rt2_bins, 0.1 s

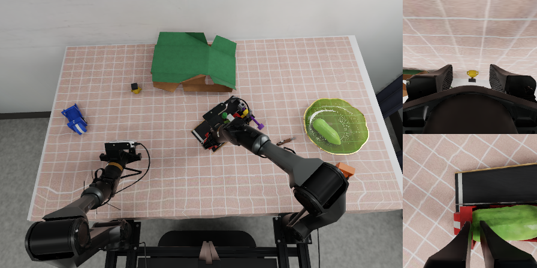R 316 -42 85, 29 23 -93, 61 -79 -1, 10. L 303 288 59, 80 -7 -60, 5 100 -5, 51. Camera -6 1 915, 37 0 -93, -4 -100 -2

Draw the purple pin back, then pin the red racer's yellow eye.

0 129 128 125 128 128 128 233 130 139 127 128 129 137 122
